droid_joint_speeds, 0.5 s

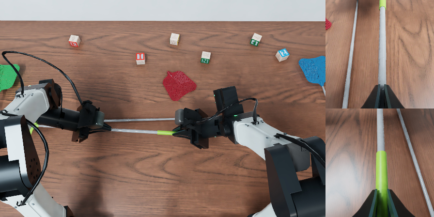R joints 15 98 44 -12 -54 -61, 280 -42 91, 4 85 -53, 100 -5 0, 12. L joints 9 108 63 -62 54 112, 288 165 104, -2 -82 -57, -100 4 -2, 7. Camera 3 -16 893, 41 2 -91, 1 -100 -2

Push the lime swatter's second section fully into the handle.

[0.00, 0.00, 0.00, 0.00, 0.00, 0.00, 0.92, 0.00, 0.00, 0.00, 0.00, 0.00, 0.00, 0.98]
